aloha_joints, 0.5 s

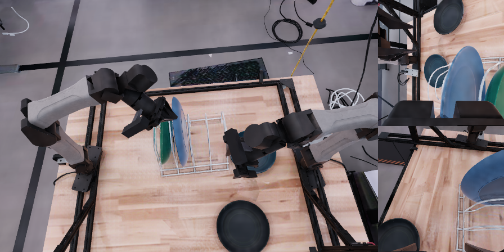R joints 1 74 79 -47 -1 0, -71 -134 258, -16 72 -67, 98 21 -1, 74. L joints 28 94 105 -66 29 103, 83 51 316, -31 -63 -72, -4 76 -65, 3. Camera -298 -56 1028, 43 7 -90, 0 -100 -8
[0.484, 1.642, 1.830, -1.145, 0.504, 1.791, 0.04, 0.018, 1.288, 1.373, -0.825, -0.015, 0.000, 1.00]

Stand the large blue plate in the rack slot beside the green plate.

[0.508, 1.738, 1.783, -1.121, 0.506, 1.841, 0.00, 0.018, 1.288, 1.373, -0.825, -0.015, 0.000, 1.00]
